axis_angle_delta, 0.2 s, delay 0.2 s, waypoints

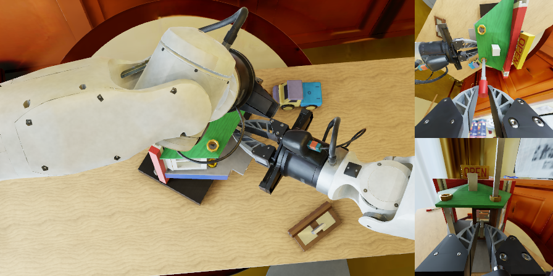R 373 -73 210, 57 77 -27, 80 -60 0, 10. L 401 -69 376, 38 -32 -87, 64 77 0, 16. Camera 110 14 1064, 29 -4 -96, -12 -99 0

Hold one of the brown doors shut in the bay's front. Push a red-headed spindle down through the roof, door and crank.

right position: 0.0 -0.1 0.0; rotation: 0.03 -0.31 0.95 0.8; gripper: 0.9
left position: 0.0 0.0 -1.9; rotation: 0.76 0.60 -0.25 0.4; gripper: 0.0
